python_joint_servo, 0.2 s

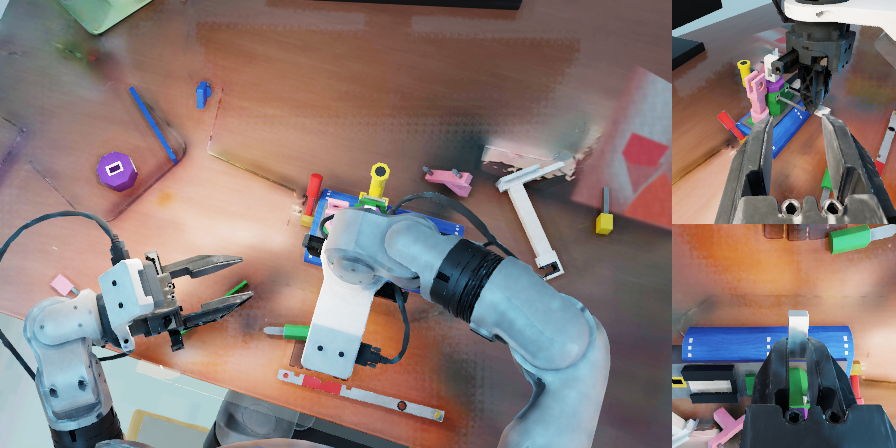R joints -88 -20 88 14 -1 -18 71, 234 25 81, -8 2 -100, 2 100 2, 12. L joints 12 14 38 -39 -11 37 -88, 198 131 156, 55 -82 -15, -82 -56 5, 32. Camera 97 3 961, 22 6 -97, 26 -96 0
right.servo_j([-1.538, -0.348, 1.528, 0.241, -0.009, -0.318, 1.247])
right.gripper.move(0.012)
left.servo_j([0.204, 0.244, 0.669, -0.685, -0.188, 0.643, -1.542])
left.gripper.move(0.032)

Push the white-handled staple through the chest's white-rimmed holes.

right.servo_j([-1.541, -0.338, 1.522, 0.294, 0.012, -0.367, 1.260])
right.gripper.move(0.000)
